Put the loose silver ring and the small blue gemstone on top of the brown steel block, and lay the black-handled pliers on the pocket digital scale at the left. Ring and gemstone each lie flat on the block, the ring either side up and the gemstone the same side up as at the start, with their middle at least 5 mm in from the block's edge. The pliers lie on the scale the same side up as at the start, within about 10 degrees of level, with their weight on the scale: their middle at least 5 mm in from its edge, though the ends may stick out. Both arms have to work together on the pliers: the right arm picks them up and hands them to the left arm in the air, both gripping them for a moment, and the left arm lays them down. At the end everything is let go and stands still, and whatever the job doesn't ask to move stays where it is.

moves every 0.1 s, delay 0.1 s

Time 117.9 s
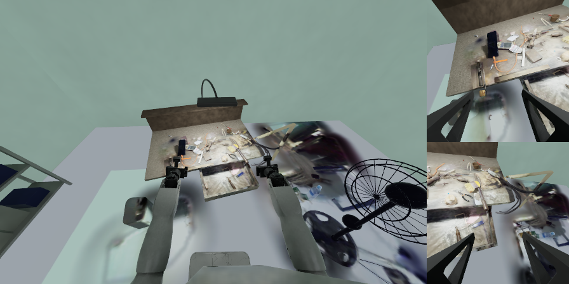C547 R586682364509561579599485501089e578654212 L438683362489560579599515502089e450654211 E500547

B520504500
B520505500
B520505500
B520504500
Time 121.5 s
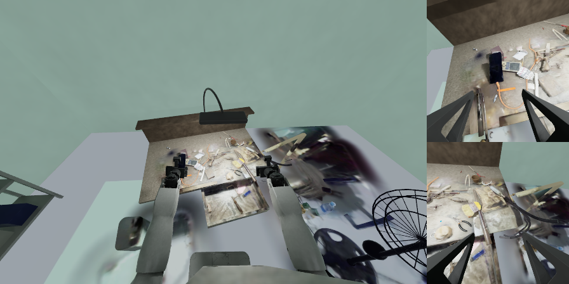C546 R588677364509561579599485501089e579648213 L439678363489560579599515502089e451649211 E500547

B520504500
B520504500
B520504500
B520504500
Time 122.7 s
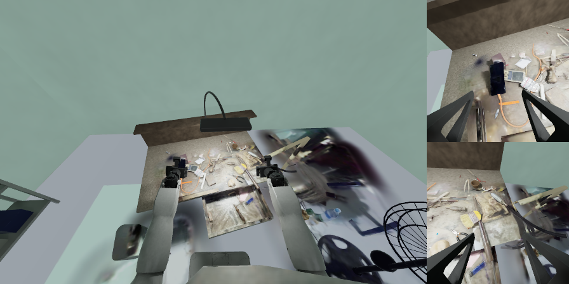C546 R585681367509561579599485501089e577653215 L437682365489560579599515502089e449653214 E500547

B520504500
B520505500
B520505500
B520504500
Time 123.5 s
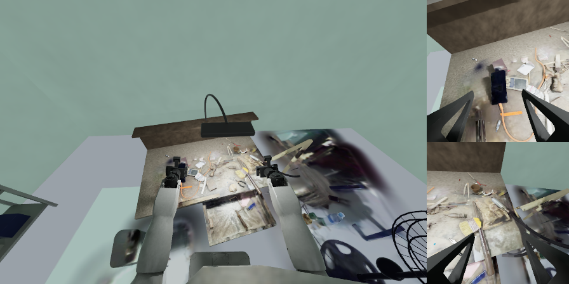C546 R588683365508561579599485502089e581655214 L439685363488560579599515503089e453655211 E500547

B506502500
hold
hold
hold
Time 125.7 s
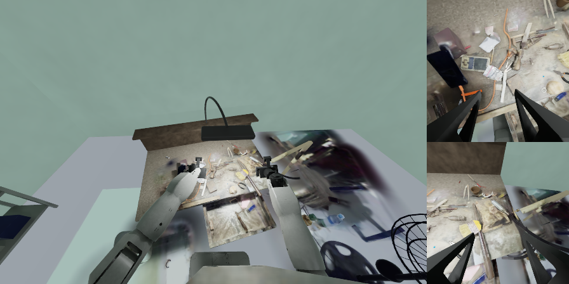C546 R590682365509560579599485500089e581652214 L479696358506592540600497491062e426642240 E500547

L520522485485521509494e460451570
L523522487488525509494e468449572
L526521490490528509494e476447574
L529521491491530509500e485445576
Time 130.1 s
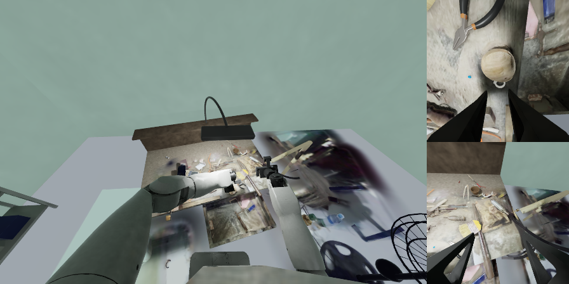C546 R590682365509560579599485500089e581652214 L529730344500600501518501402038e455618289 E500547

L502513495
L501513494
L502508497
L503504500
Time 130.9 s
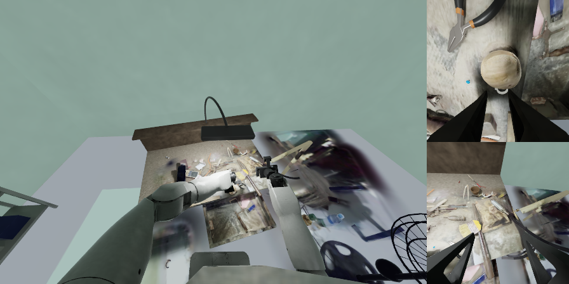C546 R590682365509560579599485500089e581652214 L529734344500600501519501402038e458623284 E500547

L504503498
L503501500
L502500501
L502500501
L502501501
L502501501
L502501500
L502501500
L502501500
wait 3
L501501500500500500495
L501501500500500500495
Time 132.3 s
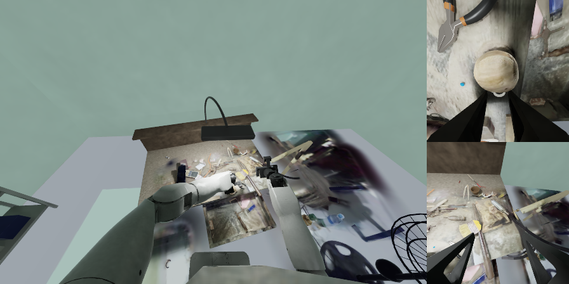C546 R590682365509560579599485500089e581652214 L529736343500600500519500402038e458624283 E500547

L500501501500500500492
L500501502501500500492
L500501502501500500492
L500502503501500500492
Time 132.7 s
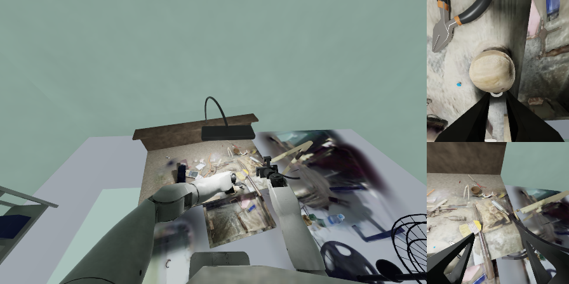C546 R590682365509560579599485500089e581652214 L529736341500600498519498402028e459624283 E500547

L499502504502500500492
L499501505502500500492
L499501506503500500492
L499501507503500500492
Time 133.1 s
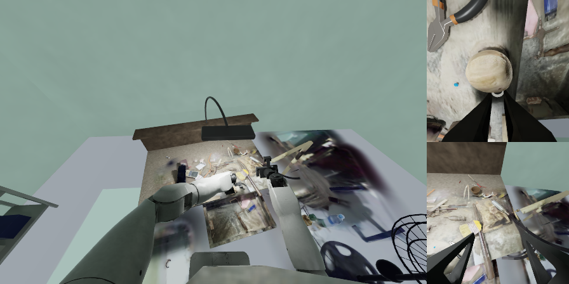C546 R590682365509560579599485500089e581652214 L529736341500600497519497402021e459624283 E500547

L498501507503501500495
L499501508503501500506
L499488507
L499475507
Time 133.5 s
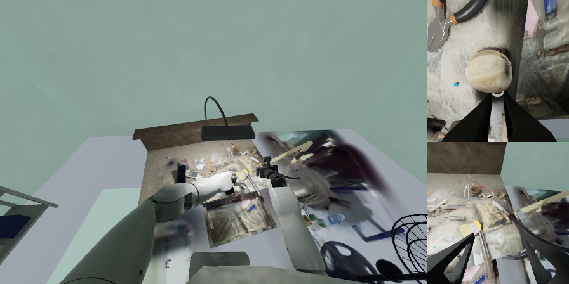C546 R590682365509560579599485500089e581652214 L529736341499600498519498402020e458624283 E500547

L484468511501496500500
L470467518500490499500
L458481521500488500500
L449494522500489502500e469486508
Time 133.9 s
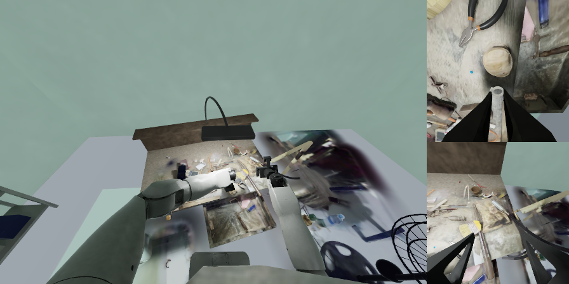C546 R590682365509560579599485500089e581652214 L527725343502600500525499403020e449620286 E500547

L451500521501489502500
L455504512499488501500
L456503512499488501500
L459502512498490502500
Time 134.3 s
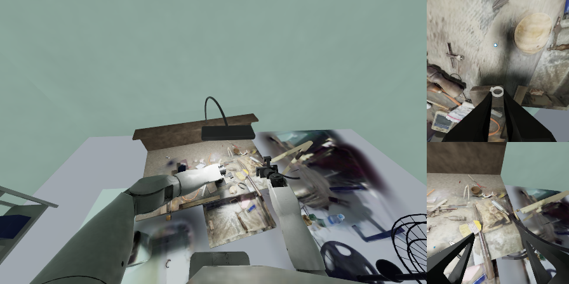C546 R590682365509560579599485500089e581652214 L512724350502600501538500408020e440616288 E500547

L469500511499493502500
L475502511500494501500
L478506508500494501500
L480508505499494501500
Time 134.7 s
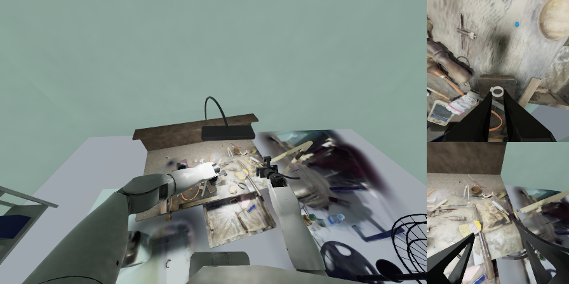C546 R590682365509560579599485500089e581652214 L502724354501600501546501411020e435614288 E500547

L480509503499495501500
L484507499498497501500
L489508498
L493509499
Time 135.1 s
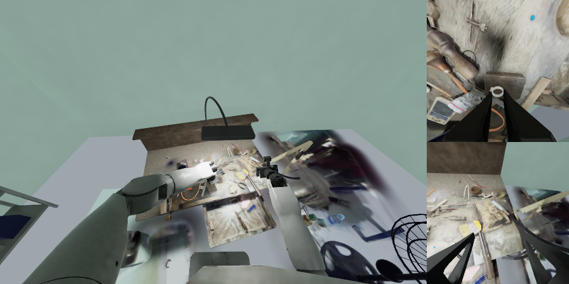C546 R590682365509560579599485500089e581652214 L498726356500600501550501413020e435615287 E500547

L494510499
L497511496
L499510495
L498509496
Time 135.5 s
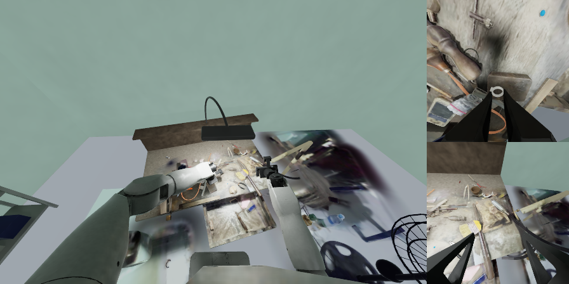C546 R590682365509560579599485500089e581652214 L497728357500600501551501414020e436616287 E500547

L496507497
L495504498e499506496
L495503497
L496504496
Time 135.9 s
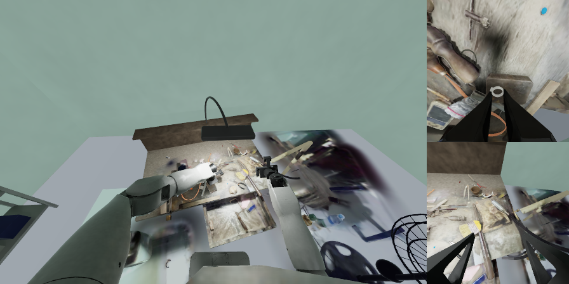C546 R590682365509560579599485500089e581652214 L498729357500600502550501413020e438617287 E500547

L495504496
L495503497
L495502498
L497502499
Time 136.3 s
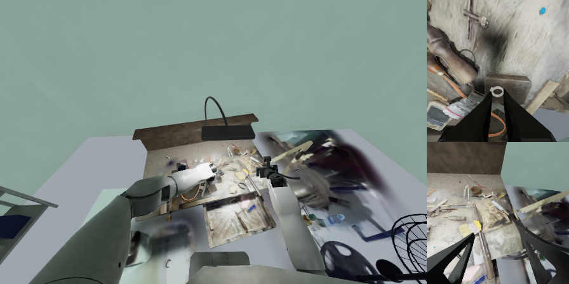C546 R590682365509560579599485500089e581652214 L498730356500600501550501414020e438617286 E500547

L498502499
L498502499
L498501500
hold
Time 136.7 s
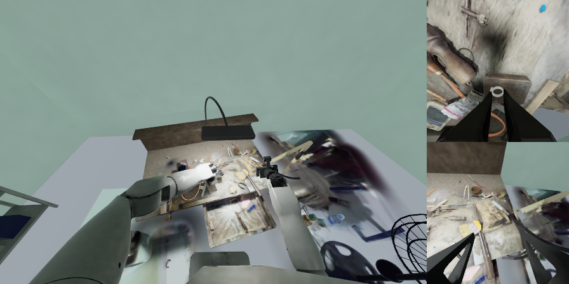C546 R590682365509560579599485500089e581652214 L497730355500600500550500414020e438617286 E500547

hold
hold
hold
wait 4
L501502500500500500518
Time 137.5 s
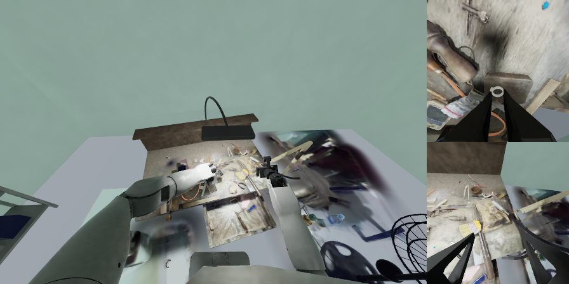C546 R590682365509560579599485500089e581652214 L497730355500600500551500414020e437617286 E500547

L501502500500500500518
L501501500500500499512
hold
hold
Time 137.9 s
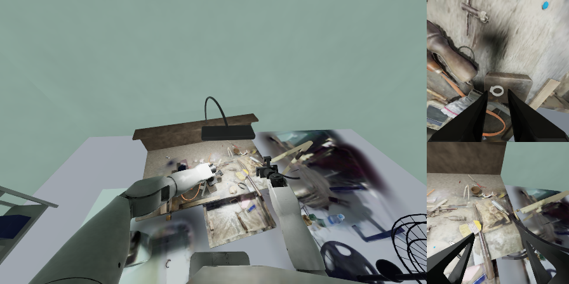C546 R590682365509560579599485500089e581652214 L497730355500600500551500414037e437617286 E500547

L499502500
L500502500
L500494500
L500485500
L513483503
L527486506
L532487508
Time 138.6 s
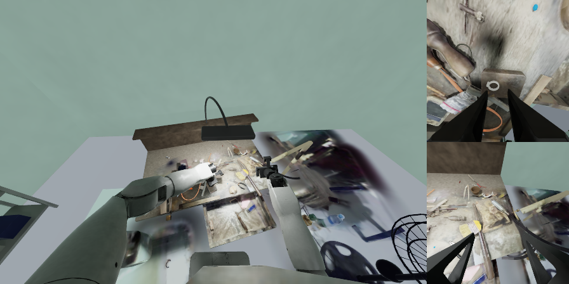C546 R590682365509560579599485500089e581652214 L498727354500600498552499415037e436616287 E500547

L540489509502502500495
L541493509502501500495
L544496508501501500494
L531497505
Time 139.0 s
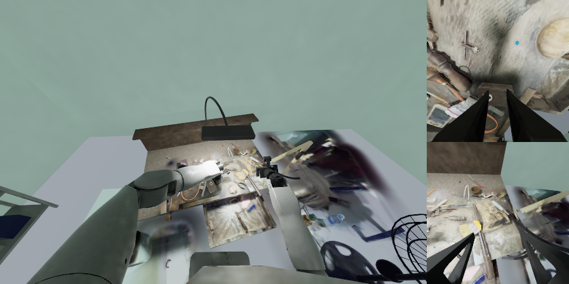C546 R590682365509560579599485500089e581652214 L511725356500600499551500414032e444612292 E500547

L529498504501501500494
L528499505501500500495
L527499507
L529498504
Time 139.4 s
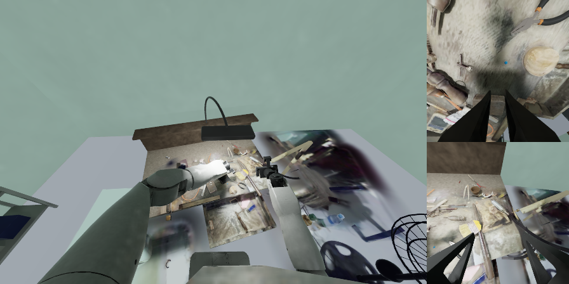C546 R590682365509560579599485500089e581652214 L521725357500600500551500414025e454612294 E500547

L524498502
L516503502
L509507502
L504510502
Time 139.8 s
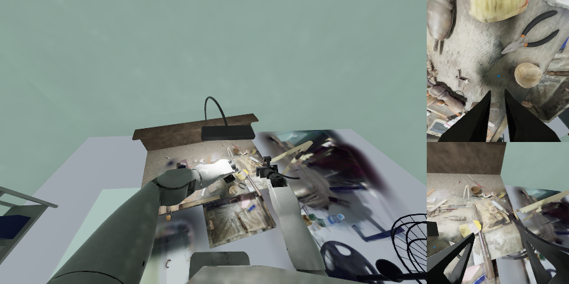C546 R590682365509560579599485500089e581652214 L529724358500600500551500414025e462613294 E500547

L505508501e513511491
L507509498e513513489
L509511494
L509511494
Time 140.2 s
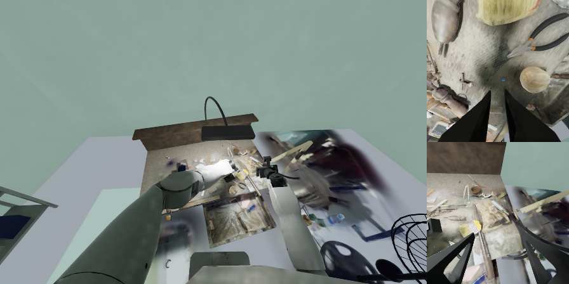C546 R590682365509560579599485500089e581652214 L529727360500600501551501414025e466615292 E500547

L507506499
L505502501
L503501500e503505496
Le502505497
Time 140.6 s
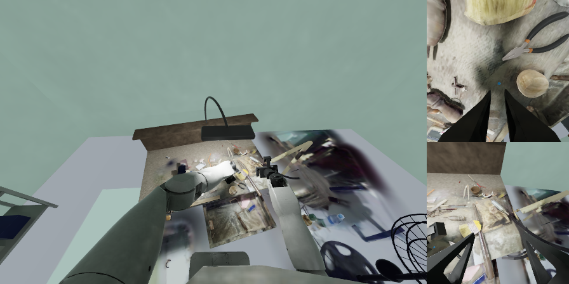C546 R590682365509560579599485500089e581652214 L531729359500600501551501414025e469616291 E500547

L502502498
L500502499
L500500502
L501500502
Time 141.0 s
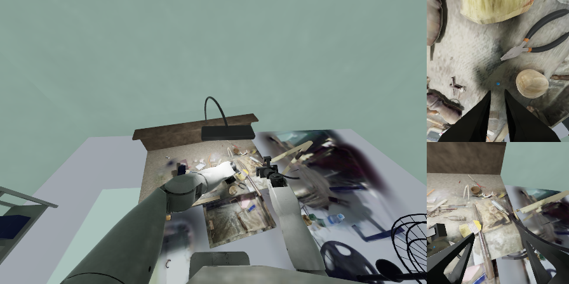C546 R590682365509560579599485500089e581652214 L531729358500600501551500414025e469617290 E500547

hold
hold
hold
L501501499
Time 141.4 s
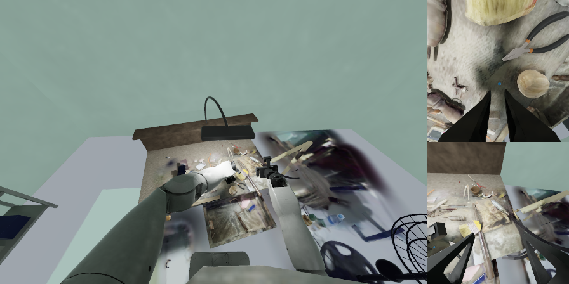C546 R590682365509560579599485500089e581652214 L531729359500600501551501414025e470617290 E500547

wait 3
L500507499
L501511498
L502513497
L503511496
L502507497
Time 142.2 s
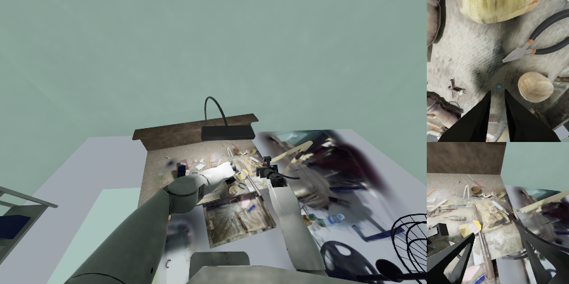C546 R590682365509560579599485500089e581652214 L531732358500600501551501414025e472618289 E500547

L500507499e508508493
L499508501e510508492
L500509498
L501508496
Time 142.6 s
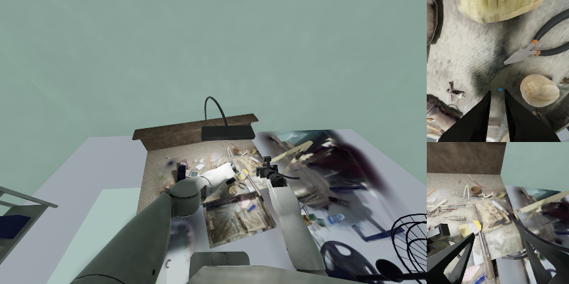C546 R590682365509560579599485500089e581652214 L531734359500600501551501414025e475620287 E500547

L502506499
L501504501
L500503500
hold
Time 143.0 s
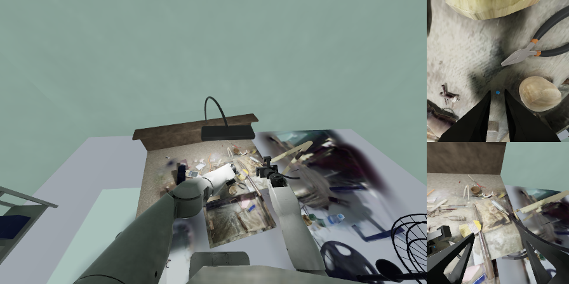C546 R590682365509560579599485500089e581652214 L531735358500600501551501414025e477620286 E500547

L500502500
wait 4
L500501500500500500495
L500501500500500500495
L500501500500500500492
L499501500500500500492
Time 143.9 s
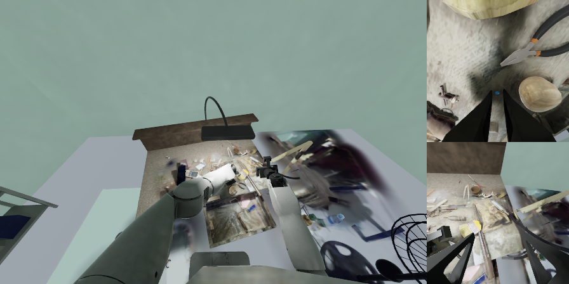C546 R590682365509560579599485500089e581652214 L531736358500600501551501414019e477620286 E500547

L499501500500500500492
L499502501500500500494
L500501501500500500495
L500501500500500500495
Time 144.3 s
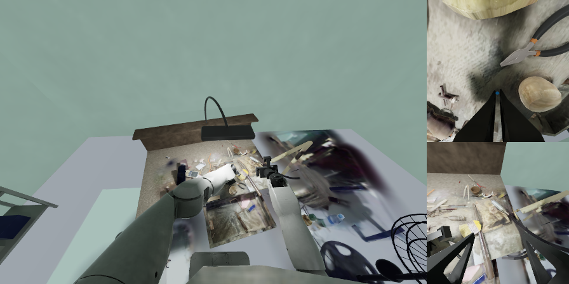C546 R590682365509560579599485500089e581652214 L531736358500600501551500414006e477620286 E500547

L500501500500500500495
hold
hold
L500488500500500500506
L500475500
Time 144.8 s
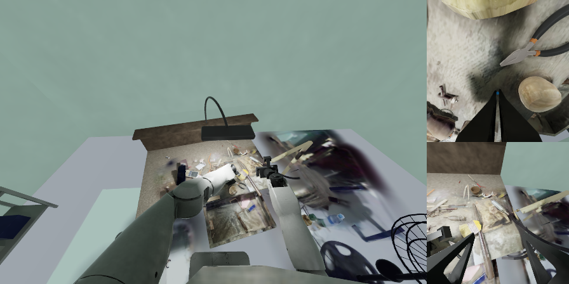C546 R590682365509560579599485500089e581652214 L532735357500600500551501414005e476620286 E500547

L485471497500496499500
L467471500501491500500
L452479497500488502500e437465529
L445485494500486502500e436474518
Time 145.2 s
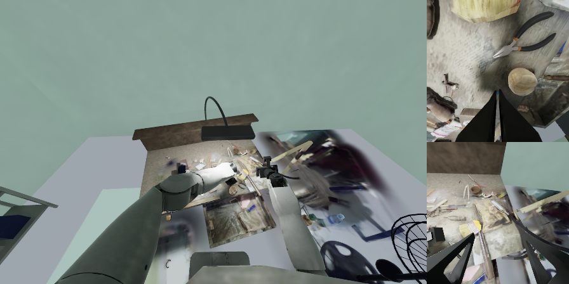C546 R590682365509560579599485500089e581652214 L530728354502600500554499416005e462616291 E500547

L444491490500485501500e439485507
L445497487499486501500e442495496
L450502488499488501500
L461505487499490500500
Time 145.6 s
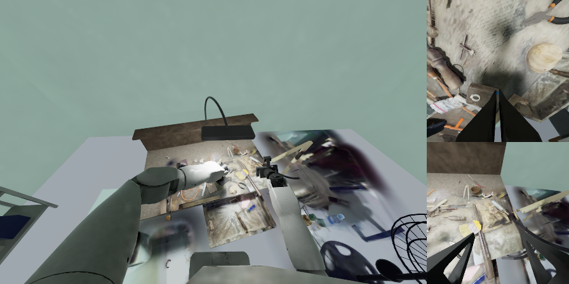C546 R590682365509560579599485500089e581652214 L513723352500600501568501427005e443610294 E500547

L475505489499493500500
L485507489499495500500
L489509492499496500500
L490510493499496499500
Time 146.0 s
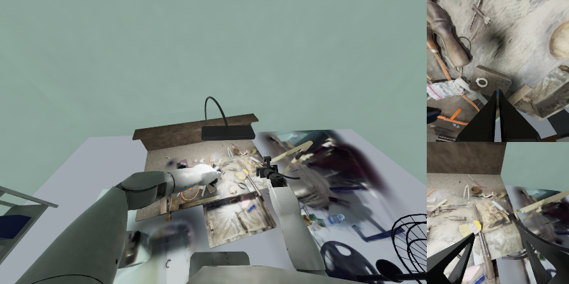C546 R590682365509560579599485500089e581652214 L503725349499600501575501434005e434611290 E500547

L489509495500497499500
L491509497e496510491
L496509498e501510493
L499512497
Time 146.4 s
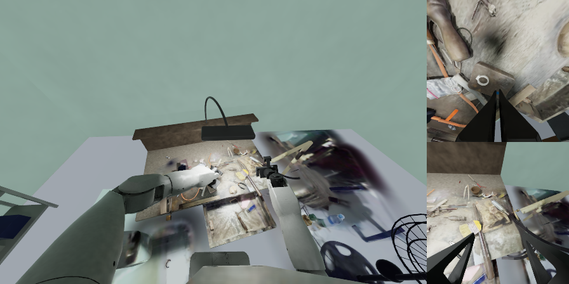C546 R590682365509560579599485500089e581652214 L500727348500600501577501436005e432613288 E500547

L500511496
L501509498
L503508498
L502506499
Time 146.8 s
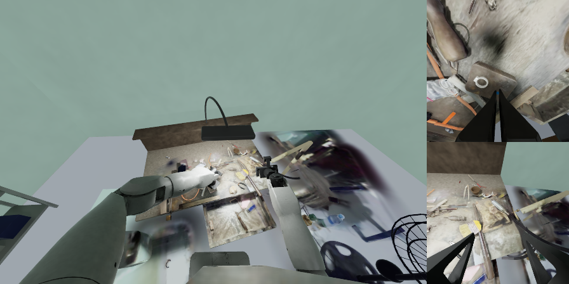C546 R590682365509560579599485500089e581652214 L500729348500600501577500437005e433615287 E500547

L502504498
L502503498
L501502499
L501502499
L501502498
L501502499
L501502499
